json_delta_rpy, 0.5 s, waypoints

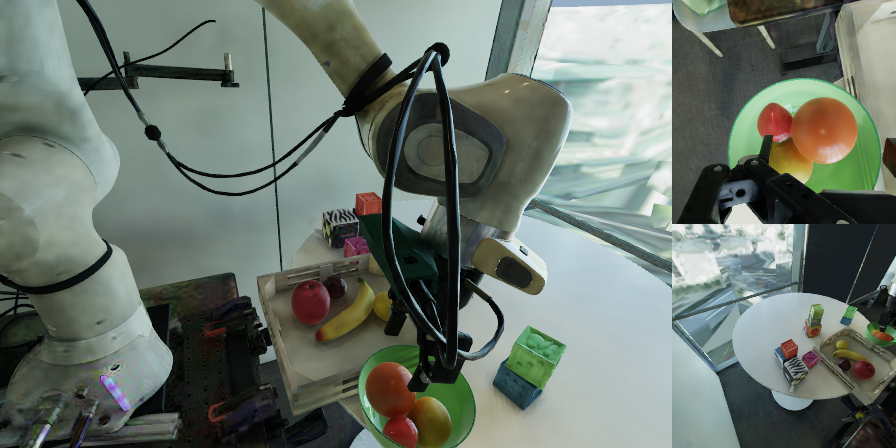R 380 -211 125, -29 0 -96, 19 98 -6, 87. Camera 183 -449 488, 33 81 -48, 93 -36 3

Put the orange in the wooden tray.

{"arm": {"position": {"x": 8.2, "y": -17.8, "z": -15.4}, "rotation": {"roll": 0.1, "pitch": 1.3, "yaw": 0.9}, "grip": 1.00}}
